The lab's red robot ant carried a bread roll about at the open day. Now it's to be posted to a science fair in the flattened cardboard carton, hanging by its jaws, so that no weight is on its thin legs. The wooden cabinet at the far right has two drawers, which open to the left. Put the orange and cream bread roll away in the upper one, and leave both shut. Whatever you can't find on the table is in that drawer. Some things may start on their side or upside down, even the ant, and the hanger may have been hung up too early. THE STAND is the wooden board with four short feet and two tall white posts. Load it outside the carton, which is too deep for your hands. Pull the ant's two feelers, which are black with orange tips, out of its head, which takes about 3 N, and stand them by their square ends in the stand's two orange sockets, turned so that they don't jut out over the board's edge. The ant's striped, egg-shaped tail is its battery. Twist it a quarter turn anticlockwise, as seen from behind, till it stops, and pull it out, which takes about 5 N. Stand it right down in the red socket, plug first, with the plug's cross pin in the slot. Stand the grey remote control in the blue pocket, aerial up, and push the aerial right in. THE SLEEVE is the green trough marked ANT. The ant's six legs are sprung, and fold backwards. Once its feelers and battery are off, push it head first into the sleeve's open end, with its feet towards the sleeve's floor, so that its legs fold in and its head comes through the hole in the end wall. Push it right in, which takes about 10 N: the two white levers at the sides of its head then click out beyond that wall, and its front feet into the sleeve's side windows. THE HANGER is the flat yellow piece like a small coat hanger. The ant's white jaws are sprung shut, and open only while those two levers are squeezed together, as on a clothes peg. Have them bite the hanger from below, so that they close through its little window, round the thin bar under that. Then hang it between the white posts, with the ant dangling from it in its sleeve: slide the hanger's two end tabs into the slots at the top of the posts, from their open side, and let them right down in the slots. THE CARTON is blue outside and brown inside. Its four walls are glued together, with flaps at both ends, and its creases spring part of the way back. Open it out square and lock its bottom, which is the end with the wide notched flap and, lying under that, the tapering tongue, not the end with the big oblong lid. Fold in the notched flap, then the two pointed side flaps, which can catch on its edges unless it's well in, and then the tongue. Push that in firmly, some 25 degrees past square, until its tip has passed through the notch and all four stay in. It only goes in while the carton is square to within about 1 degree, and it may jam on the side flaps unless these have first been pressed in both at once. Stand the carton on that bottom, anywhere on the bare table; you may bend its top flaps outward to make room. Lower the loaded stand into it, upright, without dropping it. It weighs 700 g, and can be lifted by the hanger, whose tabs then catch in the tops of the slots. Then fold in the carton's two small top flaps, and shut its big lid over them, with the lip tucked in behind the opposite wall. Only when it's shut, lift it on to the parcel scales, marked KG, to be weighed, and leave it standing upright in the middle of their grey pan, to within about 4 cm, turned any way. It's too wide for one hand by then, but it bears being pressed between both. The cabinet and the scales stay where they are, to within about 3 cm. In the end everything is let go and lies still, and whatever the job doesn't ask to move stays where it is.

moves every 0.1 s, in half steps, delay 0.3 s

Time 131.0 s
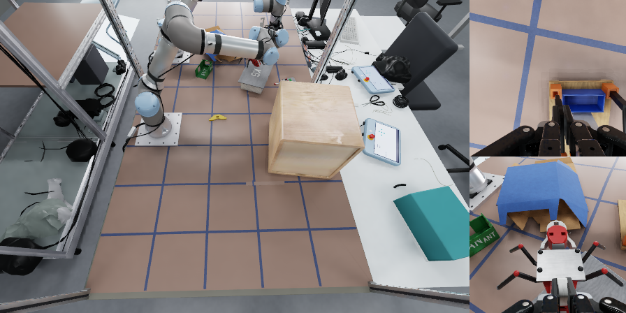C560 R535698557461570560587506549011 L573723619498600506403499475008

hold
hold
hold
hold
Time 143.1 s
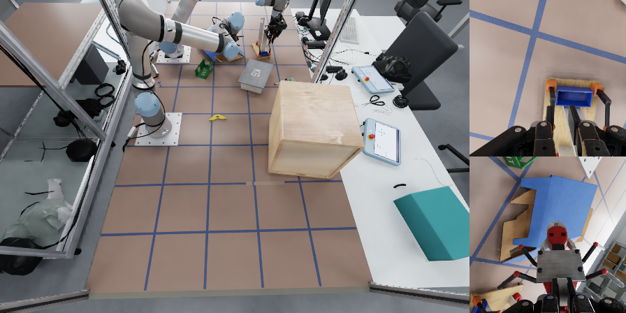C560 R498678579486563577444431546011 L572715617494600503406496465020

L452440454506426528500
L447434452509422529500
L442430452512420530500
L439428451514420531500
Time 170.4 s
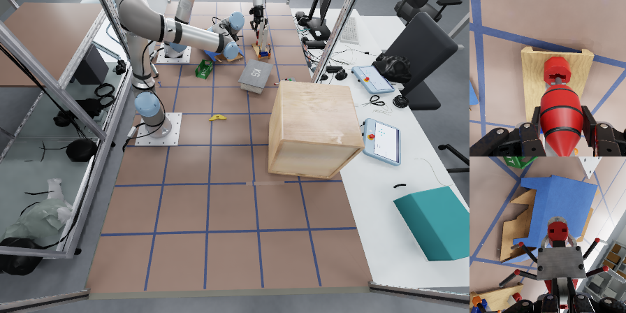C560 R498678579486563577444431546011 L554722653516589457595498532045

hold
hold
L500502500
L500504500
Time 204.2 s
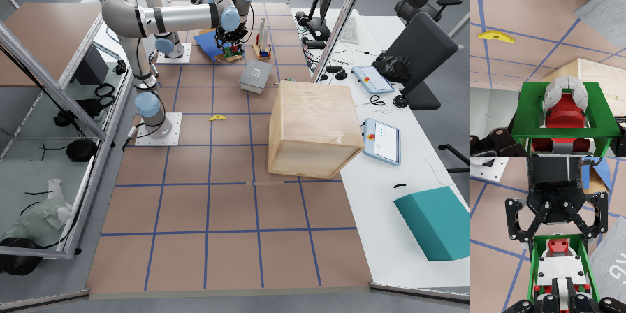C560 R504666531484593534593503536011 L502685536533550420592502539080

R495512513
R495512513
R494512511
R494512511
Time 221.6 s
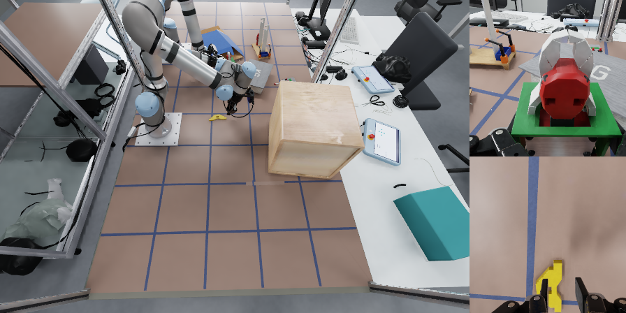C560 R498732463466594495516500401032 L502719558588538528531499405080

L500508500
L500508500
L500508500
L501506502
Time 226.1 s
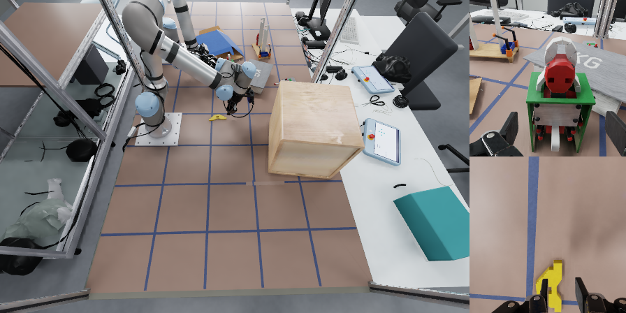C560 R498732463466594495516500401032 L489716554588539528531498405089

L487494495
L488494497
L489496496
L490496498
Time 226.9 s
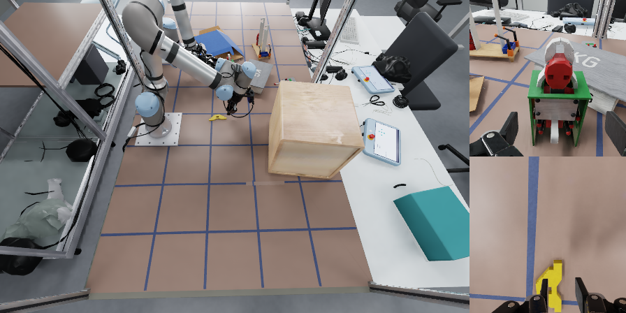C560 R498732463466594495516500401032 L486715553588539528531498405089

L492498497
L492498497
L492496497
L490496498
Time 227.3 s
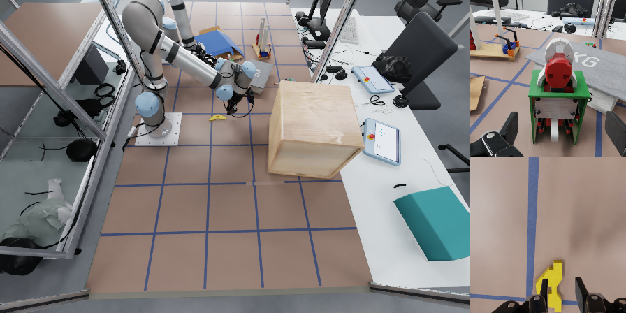C560 R498732463466594495516500401032 L485714552588539528531498405089

L493496499
L493498499
L496498500
hold
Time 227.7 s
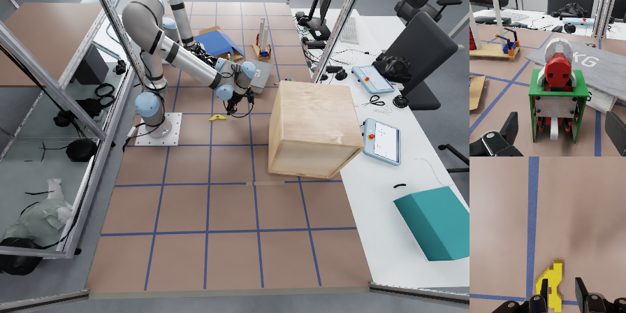C560 R498732463466594495516500401032 L484714552588539528531498405089

hold
hold
L519496474499500503500
L566480418492500506500
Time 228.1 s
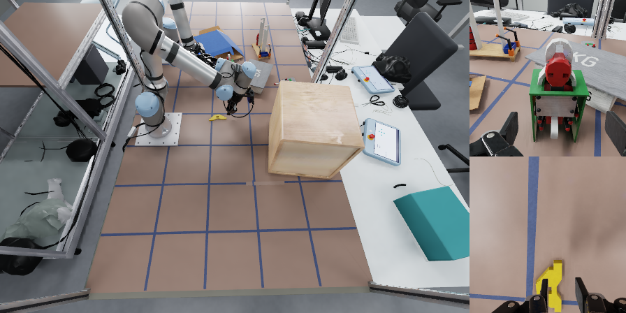C560 R498732463466594495516500401032 L484714552588539528531498405089

L610456367484502508500
L621446357482502508500
L597452386486502507500
L564464426491500504500
L536478459
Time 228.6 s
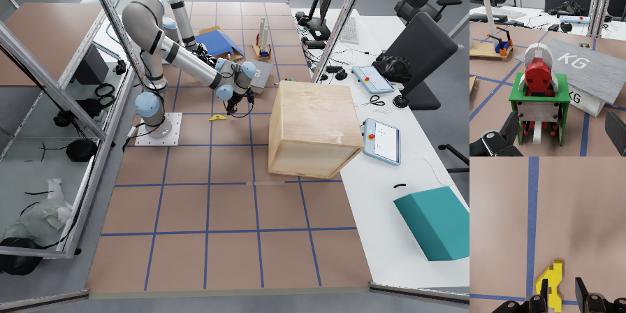C560 R498732463466594495516500401032 L490712544587541527531496405089

L519488480
L509494491
L505498496
hold
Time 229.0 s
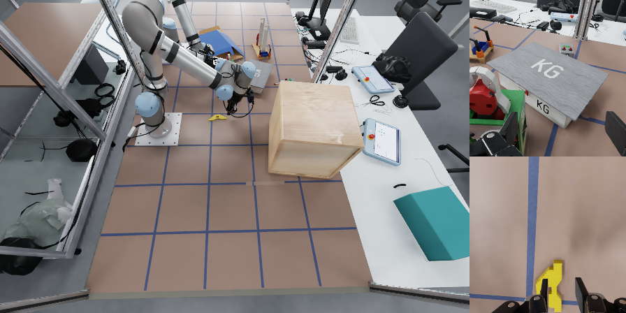C560 R498732463466594495516500401032 L499707533586544524531492405089

hold
hold
hold
hold
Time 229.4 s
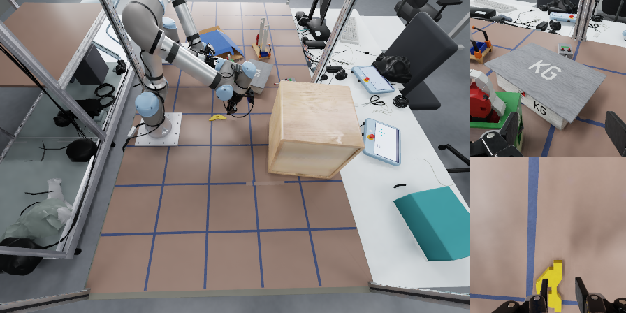C560 R498732463466594495516500401032 L500707532586545524531492405089

L514504498501500502500
L556508487502500508500
L616512474502500514500
L683514467504502522500
L739514472503502530500
L701510481502502523500
L718506495501502526500
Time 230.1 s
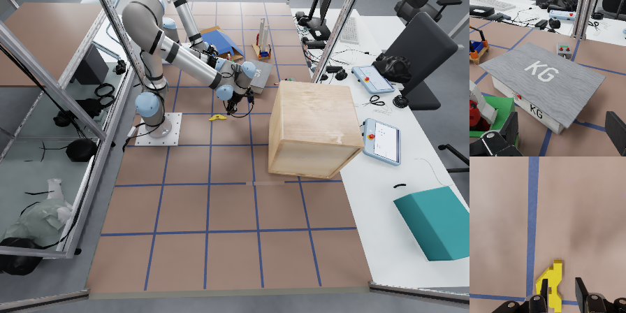C560 R498732463466594495516500401032 L506707531585547525531493405089

L720502512501502526500
L713500521498502525500
L678498527499502521500
L623498522500500513500
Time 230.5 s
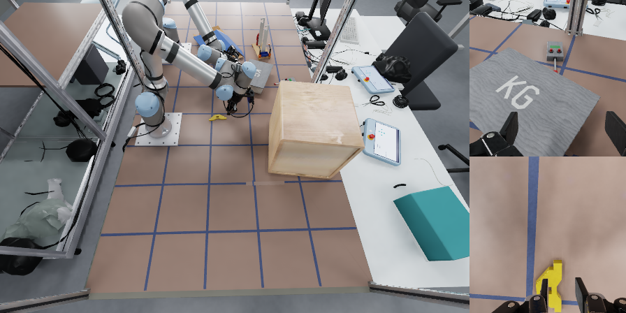C560 R498732463466594495516500401032 L532708528580555524531497405089

L574500516500500509500
L539500508
L520502504
L509502500
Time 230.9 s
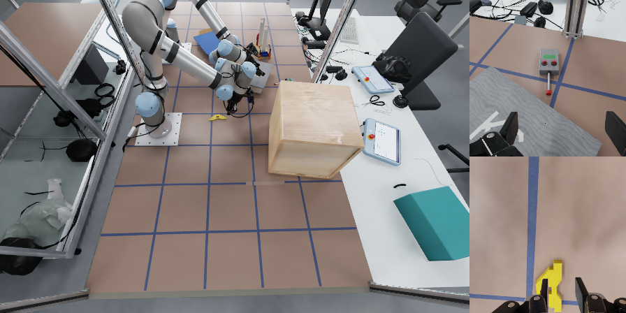C560 R498732463466594495516500401032 L554708530575562524531499405089

L504502500
hold
hold
hold
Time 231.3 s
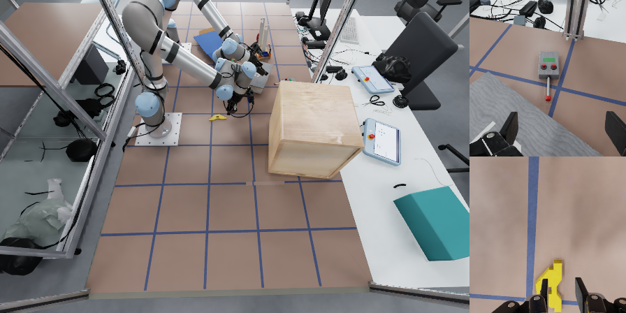C560 R498732463466594495516500401032 L557708531574563524531500405089

hold
L520514504499500503500
L571550520497502512500
L635598543494502525500
L688640571490502536500
L660622564490502531500
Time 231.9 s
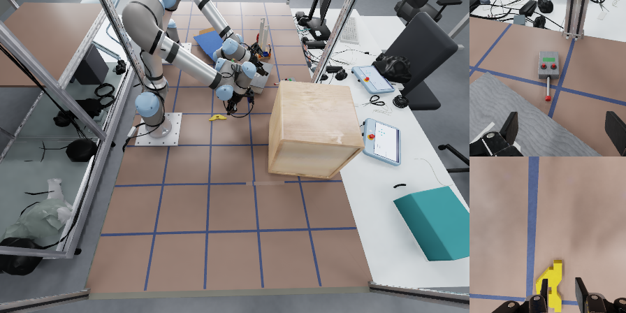C560 R498732463466594495516500401032 L558709531573564524531500405089

L662628577488502532500
L630606569490502527500
L592576554493500519500
L559550536494500511500
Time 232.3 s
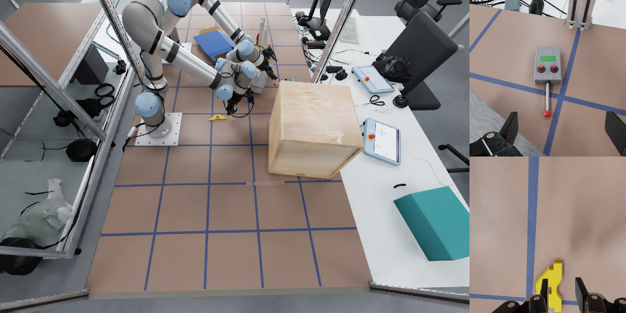C560 R498732463466594495516500401032 L576722537565573521530501405089

L532526520496500506500
L515514508
L506506504
hold
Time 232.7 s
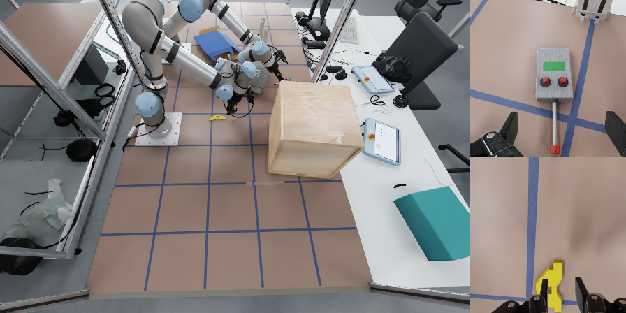C560 R498732463466594495516500401032 L589732544559579518530500404089

hold
hold
hold
hold
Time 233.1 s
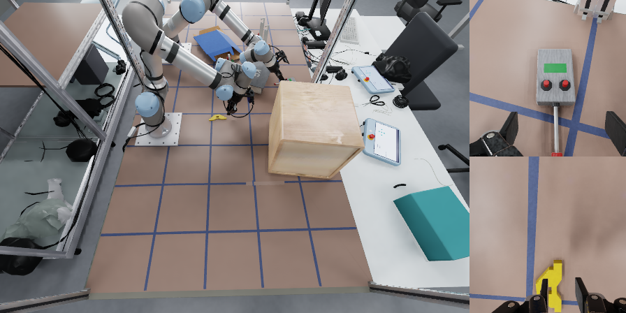C560 R498732463466594495516500401032 L590734545558580518530500404089

L505508502500500500484
L511518506500500500484
L519528507500500500484
L524534509
L527538510
L525536510499502503500
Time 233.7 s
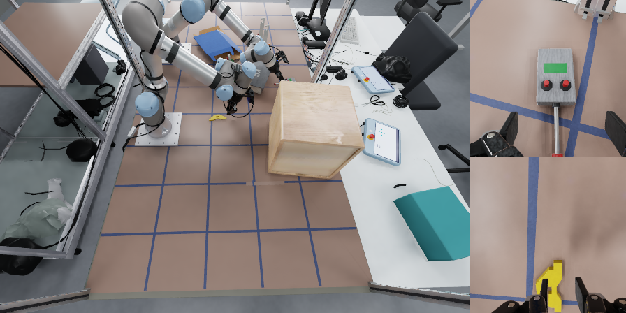C560 R498732463466594495516500401032 L591735545558580518530500404083

L525536510
L526534508
L526534508
L523534507
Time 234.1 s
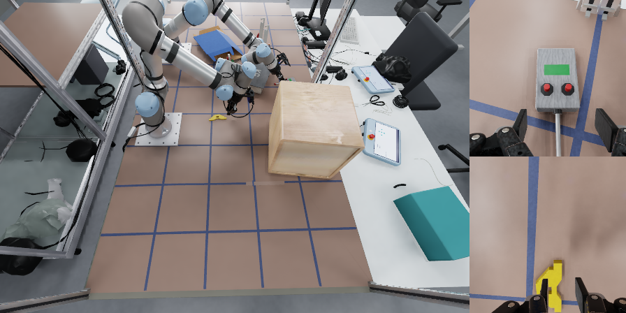C560 R498732463466594495516500401032 L593739546558580517529500404073

L520528506
L513520505
L510510502
L505506502499500498460
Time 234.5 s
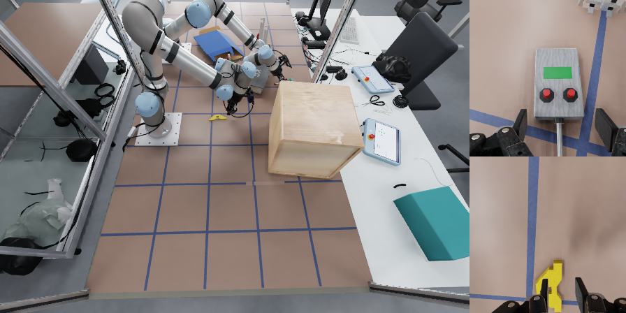C560 R498732463466594495516500401032 L596743547557580517529500404073

L503502501499500498460
L502500499499500498460
hold
L500502500500500500460
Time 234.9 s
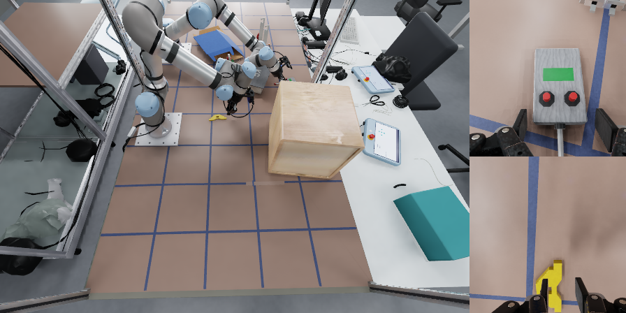C560 R498732463466594495516500401032 L598745548557580517529500404073

L498502501500500500460
L498502501501500502460
L498502501501500502460
hold
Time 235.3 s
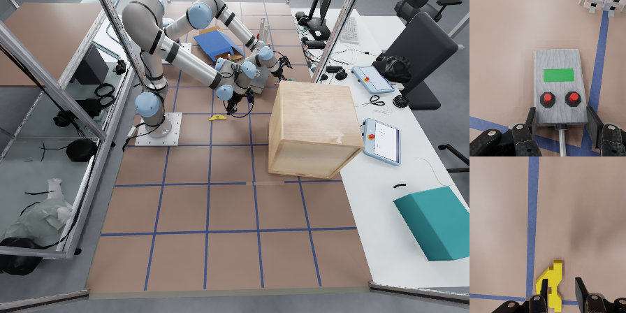C560 R498732463466594495516500401032 L598745548558580517529499404055

hold
hold
hold
L498490501
L498478501
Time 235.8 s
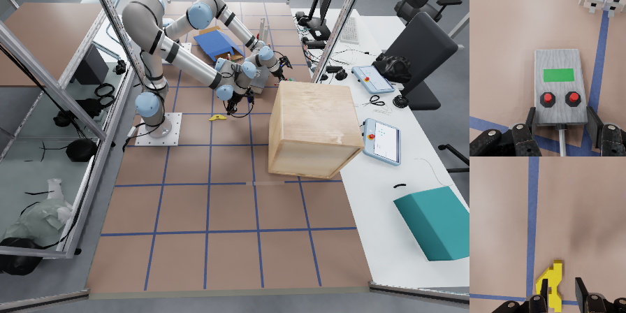C560 R498732463466594495516500401032 L598745548558580517529499404055

L498466501
L500454500
L502446499
L502442499
L502444499
L502456499
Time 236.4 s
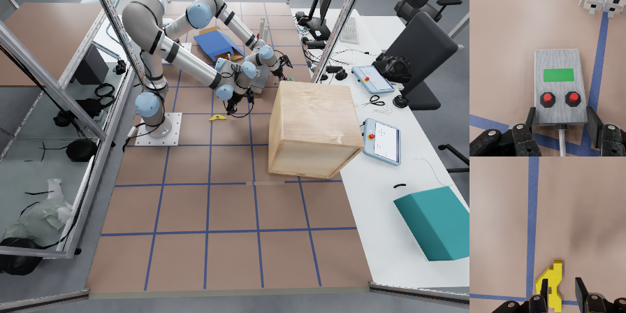C560 R498732463466594495516500401032 L597742548557581517529500404054

L502466499
L504478500
L504484500
L504486500
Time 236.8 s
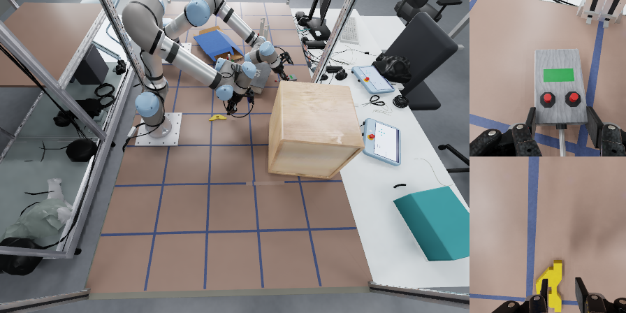C560 R498732463466594495516500401032 L597737548557581517529500404054

L502488499
L502488499
L502490499
L502492499
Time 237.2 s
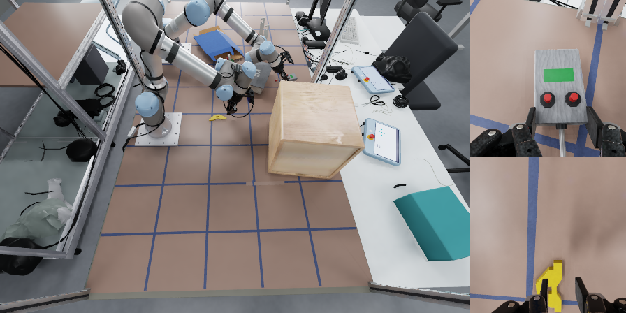C560 R498732463466594495516500401032 L597736548557581517529500404054

L502496499
hold
hold
hold
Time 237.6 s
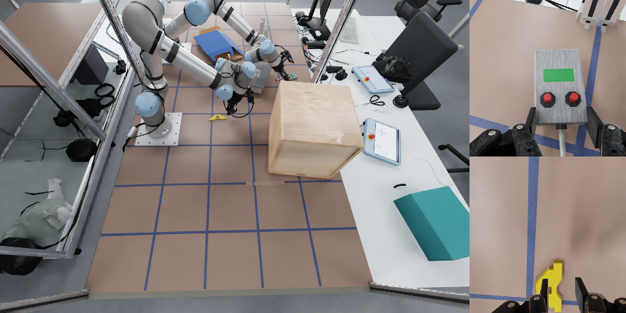C560 R498732463466594495516500401032 L598735548557580517529500404054

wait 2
L498500505503500501490
L496496515511506508490
L493490532523512516490
L490478553535520528490
L486464573546530538490
L476452591556538549490
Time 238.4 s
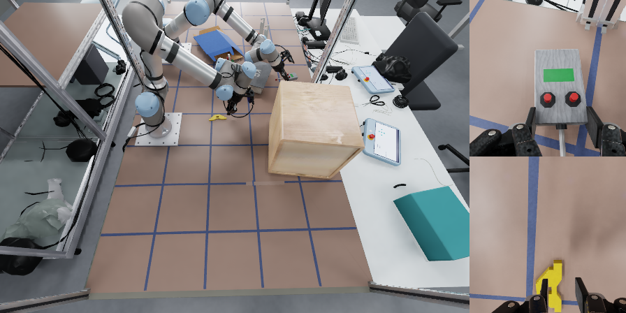C560 R498732463466594495516500401032 L598735548556581518528501404054

L469440603562544557490
L459430610563550563490
L453422611561552569490
L449416608556550569490
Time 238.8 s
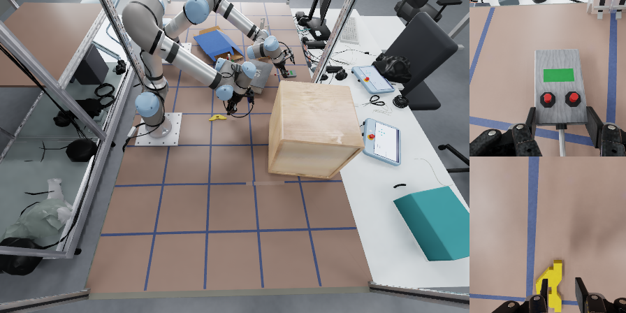C560 R498732463466594495516500401032 L596732556547584527516522404054

L448418597548546564490
L455426583539540555490
L465442563528530542490
L477460541518520529490
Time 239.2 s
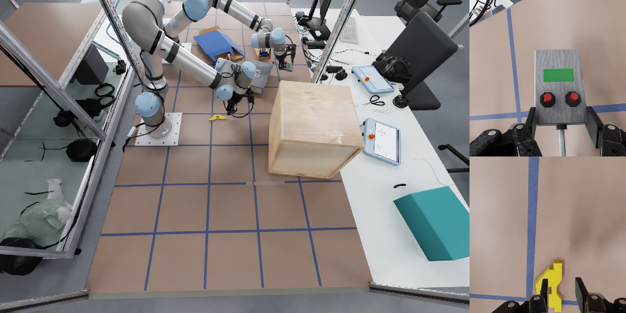C560 R498732463466594495516500401032 L591723569531586541486546412054

L485476525510512517490
L493486512504506509490
L496492506
L499496503
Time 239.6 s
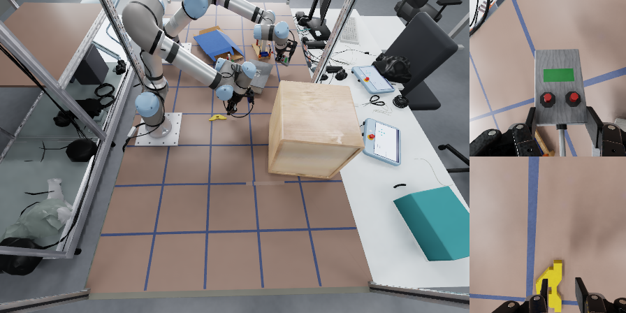C560 R498732463466594495516500401032 L586716577520585549465553423054

L499496503
hold
hold
L496500506504502503490
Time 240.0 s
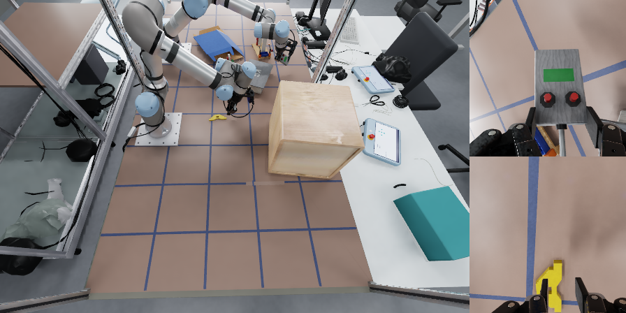C560 R498732463466594495516500401032 L586715578519585550462553424054

L487498524509508514490
L475494551518518529490
L459484581526530550490
L445474608531542567490
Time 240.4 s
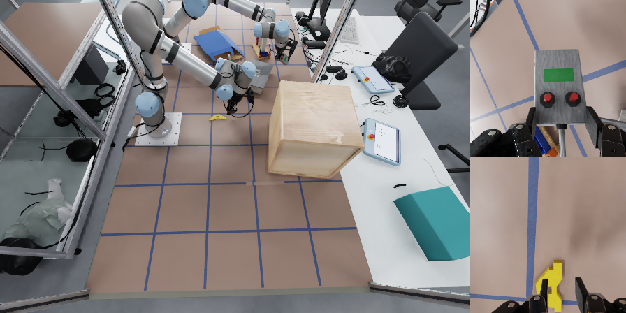C560 R498732463466594495516500401032 L585714578519585550462553424054

L432462629535552585490
L422452640536558596490
L419444644533560604490
L420438639529558604490
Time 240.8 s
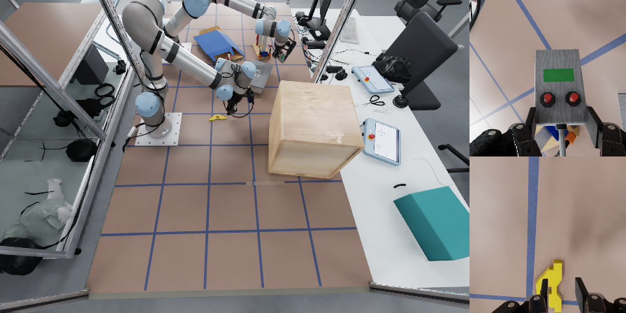C560 R498732463466594495516500401032 L581713587509582556445551434054

L426438625523552600490
L437442605518544586490
L452454578512532567490
L469468552507522543490
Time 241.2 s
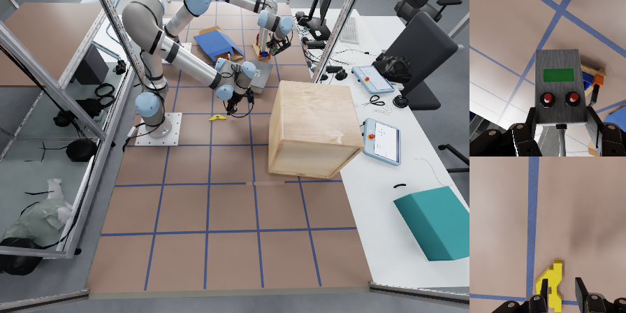C560 R498732463466594495516500401032 L572707604492573567414529458054

L483482530503512525490
L492490515501506513490
L496496506501504506490
hold
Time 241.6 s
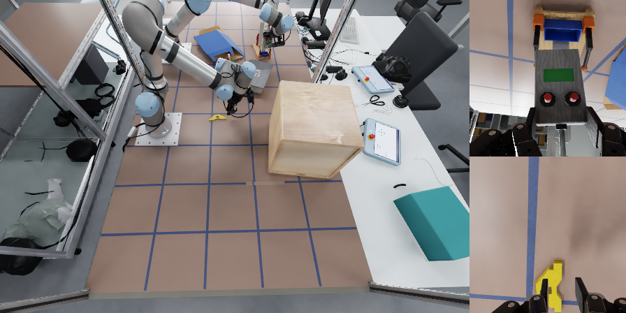C560 R498732463466594495516500401032 L565701614481565574404503473054

hold
hold
hold
hold
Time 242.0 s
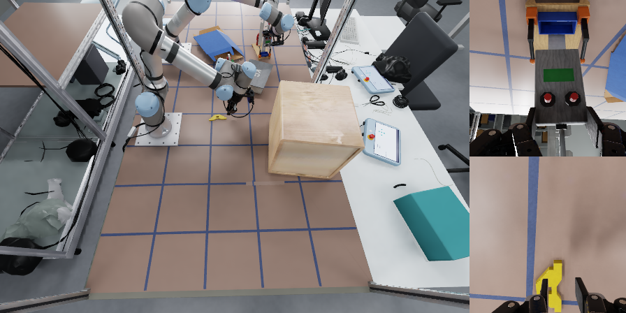C560 R498732463466594495516500401032 L564700616480564574403499475054

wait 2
L499512503
L496524506
L497526508
L496530511
L495532513
L496530511
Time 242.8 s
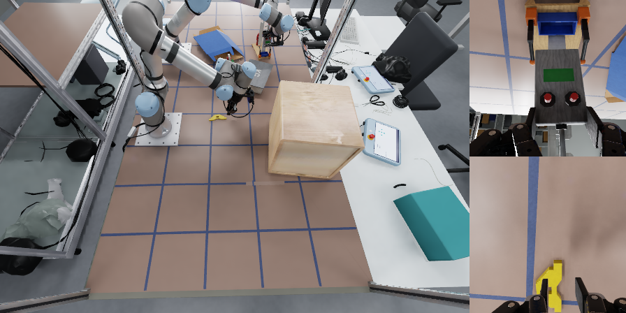C560 R498732463466594495516500401032 L564701616481564574403499475054

L496530511
L496530511
L496528511
L496526511
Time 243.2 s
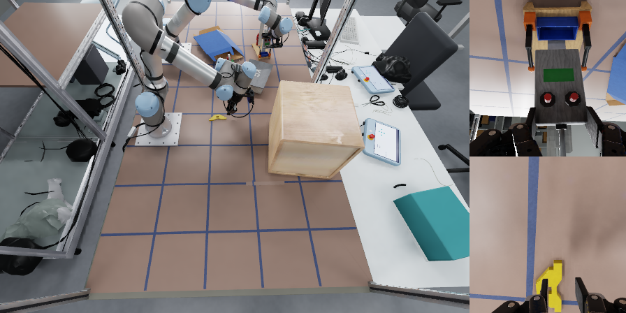C560 R498732463466594495516500401032 L564705617481564574403499475054

L496524511
L497522508
L497520508
L497518508
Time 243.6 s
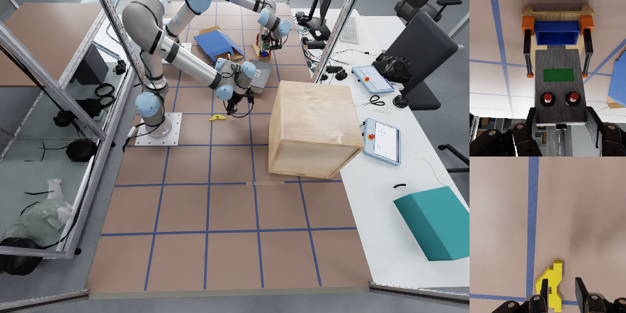C560 R498732463466594495516500401032 L563708618481564574403499475054

L496518506
L498516505
L498514505
L498512505
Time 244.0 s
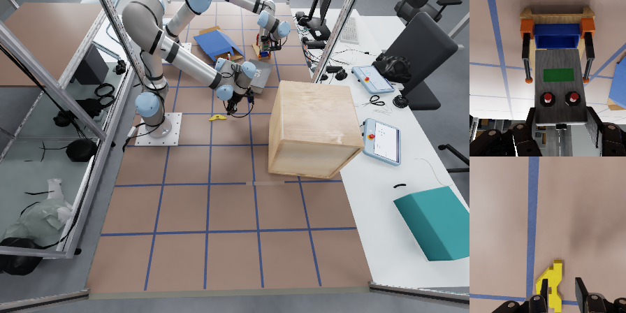C560 R498732463466594495516500401032 L563711619481564574403500475054

L498512505
L498512505
L498512505
L500510504
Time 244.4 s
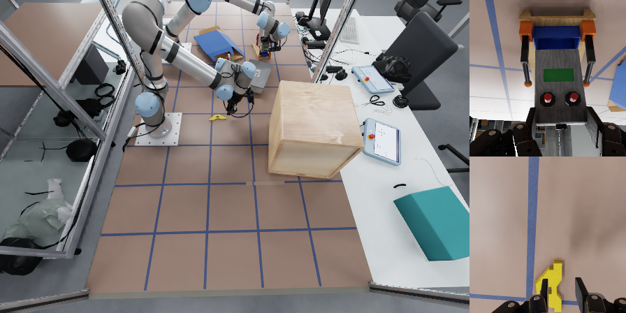C560 R498732463466594495516500401032 L563712619481564574403500475054

L500510504
L500510504
L500512504
L498512505498502501490
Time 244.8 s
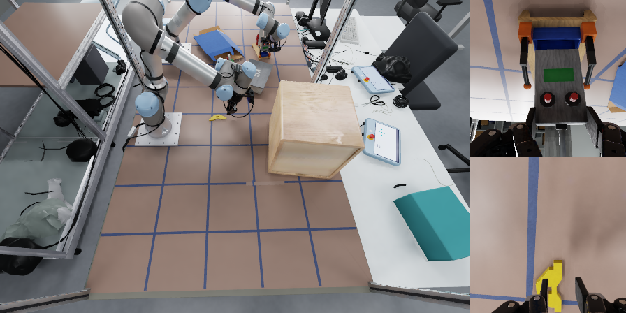C560 R498732463466594495516500401032 L563713620481564574403500475054

L497512504
L497512504
L497510504
L499508503
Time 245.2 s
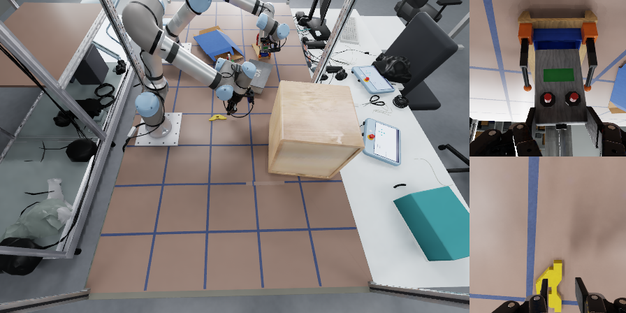C560 R498732463466594495516500401032 L563714620481564574403500476054

L499506503
L499504503
hold
hold
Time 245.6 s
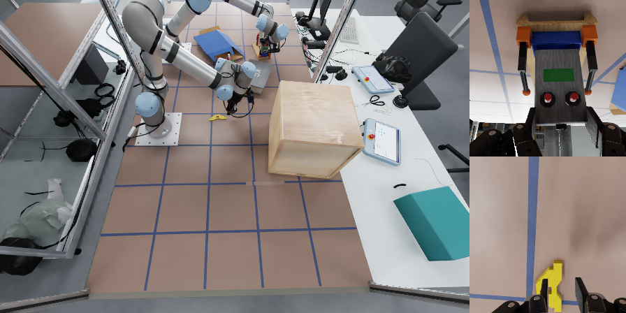C560 R498732463466594495516500401032 L562715620481564574403499476054

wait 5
L502500499
L502502499
L503504501
L503506501
L501508502
L501510502
L501512502
L498512501
L498512501
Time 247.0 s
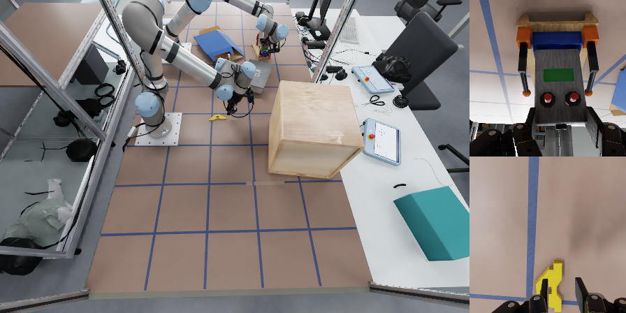C560 R498732463466594495516500401032 L562716621481565574403499476054

L498510501
L500510500
L500508500
L500506500
